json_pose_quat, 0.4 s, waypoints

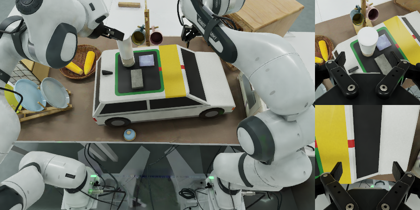R 487 -200 375, 0 0 -100, 11 -99 0, 87. L 439 144 476, 57 -23 -79, -37 -93 0, 88. Camera -130 -46 979, 48 2 -88, 1 -100 -2
{"right": {"position": [0.487, -0.200, 0.375], "rotation": [0.001, 0.998, 0.057, -0.001], "gripper": 0.087}, "left": {"position": [0.439, 0.144, 0.476], "rotation": [0.061, 0.928, -0.181, 0.320], "gripper": 0.088}}

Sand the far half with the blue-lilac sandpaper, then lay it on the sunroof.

{"right": {"rotation": [0.001, 0.998, 0.056, -0.001], "gripper": 0.088}, "left": {"position": [0.437, 0.144, 0.473], "rotation": [0.062, 0.931, -0.185, 0.309]}}
